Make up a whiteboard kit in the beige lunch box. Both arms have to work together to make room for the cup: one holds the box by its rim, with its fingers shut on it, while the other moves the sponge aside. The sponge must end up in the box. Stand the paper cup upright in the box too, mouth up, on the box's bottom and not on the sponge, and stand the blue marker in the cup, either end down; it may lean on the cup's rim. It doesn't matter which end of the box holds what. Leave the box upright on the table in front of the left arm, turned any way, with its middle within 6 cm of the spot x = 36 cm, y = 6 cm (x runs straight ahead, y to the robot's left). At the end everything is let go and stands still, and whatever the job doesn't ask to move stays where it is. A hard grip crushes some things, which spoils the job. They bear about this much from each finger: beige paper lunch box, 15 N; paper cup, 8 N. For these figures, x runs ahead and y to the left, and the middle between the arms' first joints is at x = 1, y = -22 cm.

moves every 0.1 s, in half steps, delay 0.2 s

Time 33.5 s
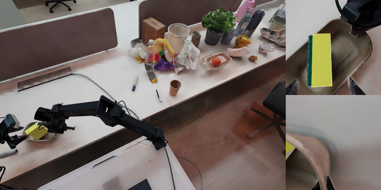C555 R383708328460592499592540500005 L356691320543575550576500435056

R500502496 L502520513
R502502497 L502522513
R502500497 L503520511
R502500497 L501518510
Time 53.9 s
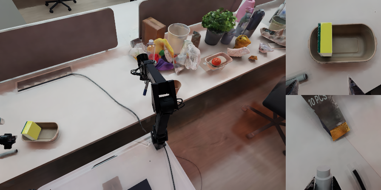C555 R512688410515586548596499473017 L356672306498581559600500504055

R551464455526506490490
R552462456526506491490
R552460456524506490490
R552462456524508490490
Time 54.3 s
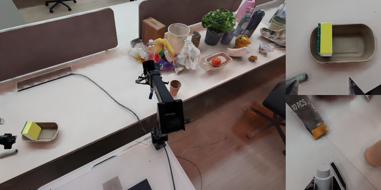C555 R521683400520578560595499469017 L356672306498581559600500504055

R552464453524508490490
R552464453524508490490
R552464453524506490490
R546466459521504491490
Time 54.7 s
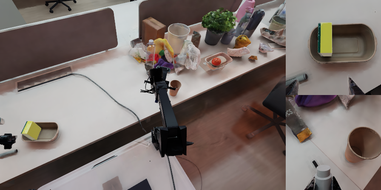C555 R531677390526568569594500465017 L356672306498581559600500504055

R536470465518502492490
R526476474515502494490
R515486486509500496490
R511488488508500498490
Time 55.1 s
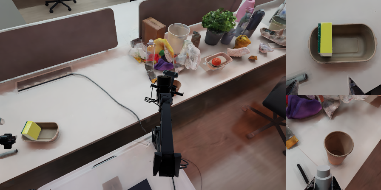C555 R539672382532557575592500461017 L356672306498581559600500504055

R512488486508500498490
R514486487508500498490
R510488490505500498490
R509490492505500498490
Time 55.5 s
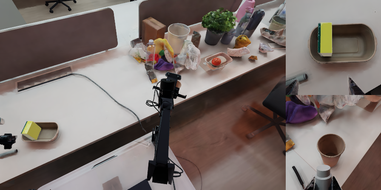C555 R542670379534553578592500460017 L356672306498581559600500504055

R508490491
R508492491505500498490
R508492491
R505494496
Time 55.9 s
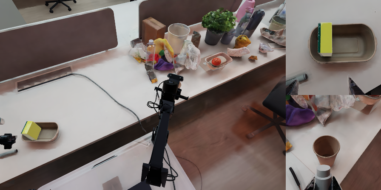C555 R544669377534551579592500460017 L356672306498581559600500504055

R502494501
R499494502
R499496502
R499494502
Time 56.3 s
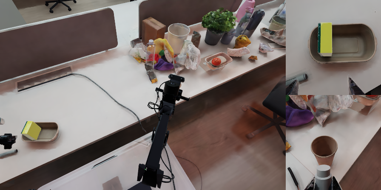C555 R545668375535550580592501460017 L356672306498581559600500504055

R501494503
R501494503
R501494503
R501494503
R499494502
R499494502
R501494503
R501494503
R501494503
R501494503
R501494503
R501494503
R501494503
R502494501
R502494501
R502494501
R502494501
R502494501
R502494501
R502496501
R502496501
R506490517506500497490
R511486534512500495490
R519480552518502492490
R523478561521502491490
R527474566522502489490
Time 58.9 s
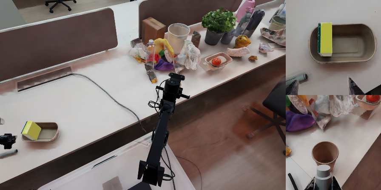C555 R546667380535546582592501460017 L356672306498581559600500504055

R526470568525500489490
R524470567525500489490
R524468567525500489490
R524468567525500489490
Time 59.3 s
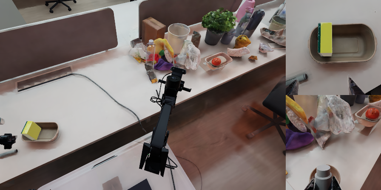C555 R550665390537536585592501460017 L356672306498581559600500504055

R525468565525500489490
R524476564525500489490
R522484563525500489490
R514510540520500493490
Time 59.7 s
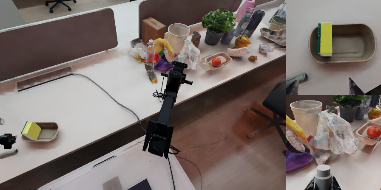C555 R554662403539523589592501460017 L356672306498581559600500504055

R506536517515500494490
R502554501506500497490
R500558496506500497490
R498550495506500497490
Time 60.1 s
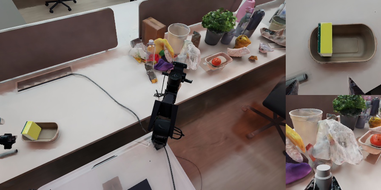C555 R557668411539513591592501460017 L356672306498581559600500504055

R498542495
R499528497
R499514497
R499510497
